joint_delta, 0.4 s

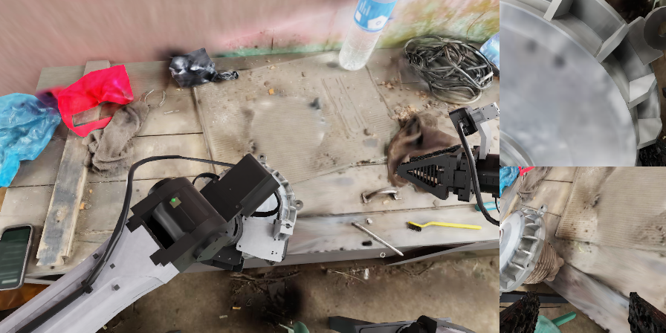R joints -19 78 79 -74 -51 -27, 291 -270 262, 43 67 -60, 41 -74 -53, 60. L joints -52 96 91 -70 0 56, 225 30 176, 16 -19 -97, -93 29 -21, 80. Camera 109 17 704, 42 -3 -91, -7 -100 0

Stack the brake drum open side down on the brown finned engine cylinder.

R500500500500500500501 L499500489438477478459
